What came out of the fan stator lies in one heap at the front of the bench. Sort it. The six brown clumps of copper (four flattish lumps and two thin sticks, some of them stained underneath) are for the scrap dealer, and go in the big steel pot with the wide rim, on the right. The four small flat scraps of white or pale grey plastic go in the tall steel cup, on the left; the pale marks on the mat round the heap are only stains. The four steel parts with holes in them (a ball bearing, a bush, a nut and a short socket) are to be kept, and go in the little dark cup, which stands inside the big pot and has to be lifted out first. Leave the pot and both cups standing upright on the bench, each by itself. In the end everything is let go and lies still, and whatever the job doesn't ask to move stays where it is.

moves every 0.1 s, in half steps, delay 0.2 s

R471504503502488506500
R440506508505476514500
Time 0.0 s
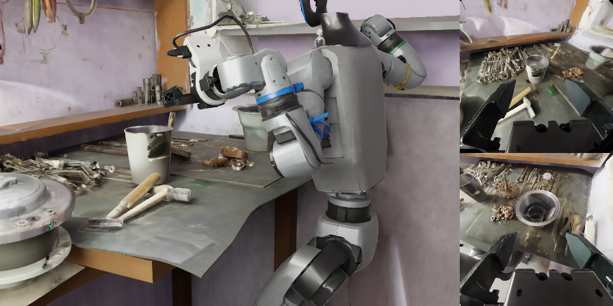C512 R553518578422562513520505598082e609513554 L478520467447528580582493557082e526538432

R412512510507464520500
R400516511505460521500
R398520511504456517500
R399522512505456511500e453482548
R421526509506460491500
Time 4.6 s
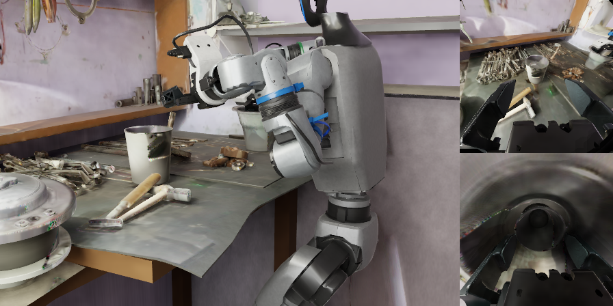C512 R519552583500600500431500572074e561499575 L478520467447528580582493557082e526538432

R503506498
hold
hold
hold
R500500500500500500494
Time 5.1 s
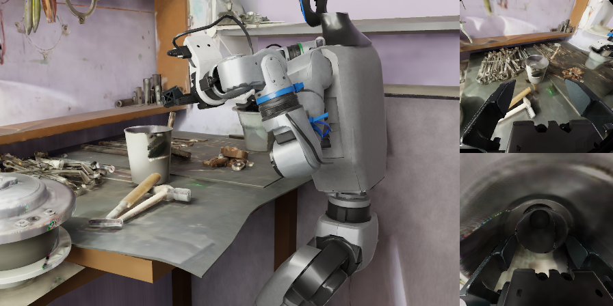C512 R520553583501600499431501572074e561500575 L478520467447528580582493557082e526538432

R500500500500500500494
R500500500500500500488
R500500500500500500488
R500500500500500500489
R500500500500500500494
R500500500500500500494
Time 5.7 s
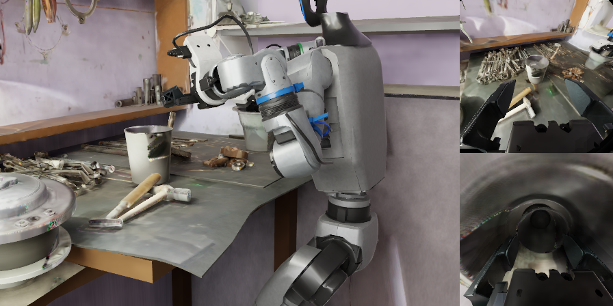C512 R520553583500600499431501572066e561499575 L478520467447528580582493557082e526538432

R500476500500500500494
R500452500500500500504
R498430501
R501424504
R500416503503498505500
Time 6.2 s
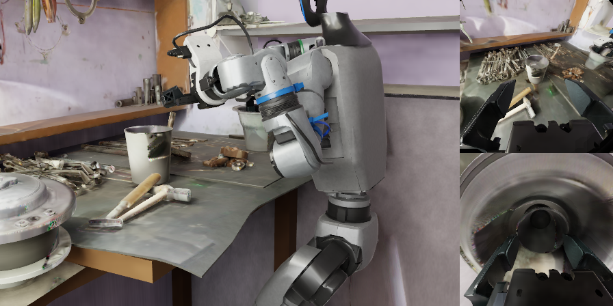C512 R519547583500600498430501572066e562496574 L478520467447528580582493557082e526538432

R501410504505496511500e519450489
R496404501507494524500e532450487
R494406495505490531500
R494428492502490528500
R489436491503490525500
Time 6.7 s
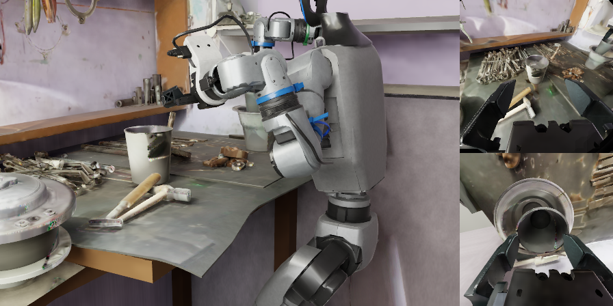C512 R518527584488599503429489570066e565488572 L478520467447528580582493557082e526538432

R490460492501494516500
R495480496501496509500
R498492497
R499494498
R499494498
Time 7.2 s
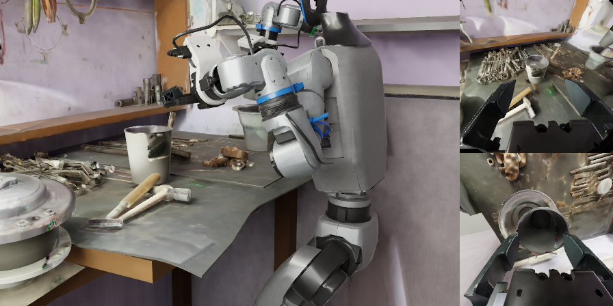C512 R517519583477597503428481567066e569485571 L478520467447528580582493557082e526538432

R497494500
R497496500
hold
hold
hold
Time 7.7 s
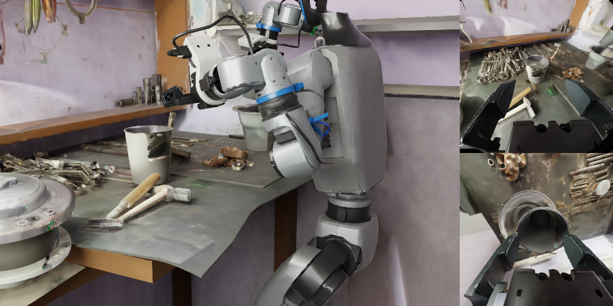C512 R517519583476597504428480566066e567485571 L478520467447528580582493557082e526538432

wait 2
R471500486501496502500
R443500474502492503500
R408500459503490505500
R390498455506490508500
R389506456506488505500
R400514465507490503500e410496463
R432544484505488489500e430506466
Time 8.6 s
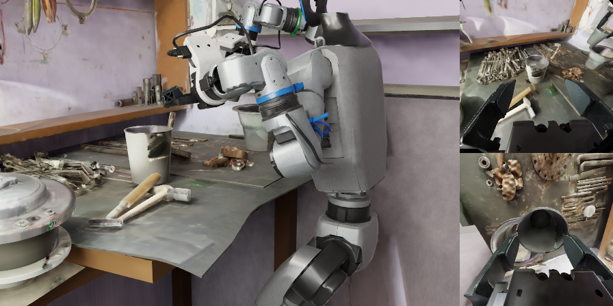C512 R497519571473596502421477556066e553486569 L478520467447528580582493557082e526538432

R461574493501486477500
R487600502499484467500
R499606508499484464500
R504598512503486469500
R504590512503488473500
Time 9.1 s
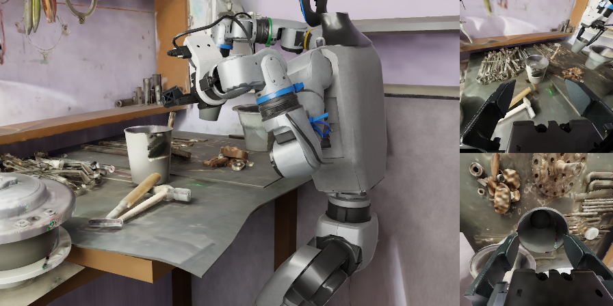C512 R487536567489599498411491545066e538491563 L478520467447528580582493557082e526538432

R505568514504494485500
R506550515504498492500
R505538514
R503538508
R502526506
